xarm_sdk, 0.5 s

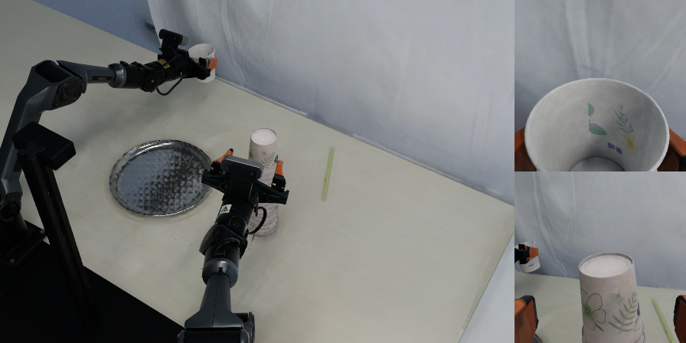R 268 -183 290, 95 32 -8, 31 -95 -11, 92. L 629 208 152, 94 -11 -31, -7 -99 13, 71. Camera -496 -666 1215, 59 36 -72, 53 -85 0
right.set_servo_cartesian([267.8, -183.4, 290.3, -127.1, -82.2, -34.7])
right.set_gripper_position(780)
left.set_servo_cartesian([629.4, 208.0, 152.3, 157.6, -70.4, 17.0])
left.set_gripper_position(602)

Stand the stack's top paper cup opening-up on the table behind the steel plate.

right.set_servo_cartesian([268.4, -184.8, 279.8, -181.7, -83.2, 20.3])
right.set_gripper_position(786)
left.set_servo_cartesian([628.1, 202.3, 146.0, 181.3, -70.8, -5.7])
left.set_gripper_position(509)
